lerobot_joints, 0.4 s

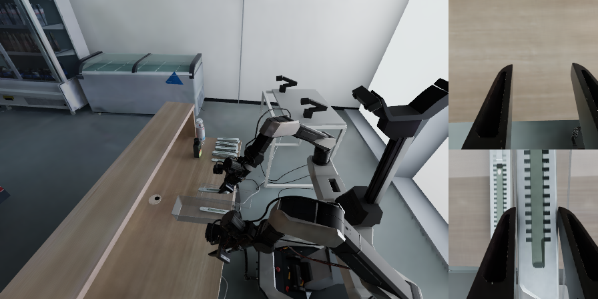R joints 31 144 -94 -4 -17 29, 505 -84 114, 61 9 -79, -5 -99 -15, 23. L joints -18 133 -64 -31 12 -9, 500 204 136, 71 -5 -70, -6 -100 0, 33. Camera 422 538 864, 8 -78 -62, -99 -11 0
{"right_j1.pos": 30.8, "right_j2.pos": 144.3, "right_j3.pos": -93.7, "right_j4.pos": -3.8, "right_j5.pos": -17.3, "right_j6.pos": 28.8, "right_grip.pos": 21, "left_j1.pos": -18.3, "left_j2.pos": 132.9, "left_j3.pos": -64.1, "left_j4.pos": -30.8, "left_j5.pos": 11.9, "left_j6.pos": -9.0, "left_grip.pos": 31}

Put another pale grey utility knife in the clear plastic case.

{"right_j1.pos": 36.7, "right_j2.pos": 151.6, "right_j3.pos": -111.6, "right_j4.pos": 7.5, "right_j5.pos": -19.5, "right_j6.pos": 33.6, "right_grip.pos": 0, "left_j1.pos": -18.3, "left_j2.pos": 132.9, "left_j3.pos": -64.1, "left_j4.pos": -30.8, "left_j5.pos": 11.9, "left_j6.pos": -9.0, "left_grip.pos": 32}
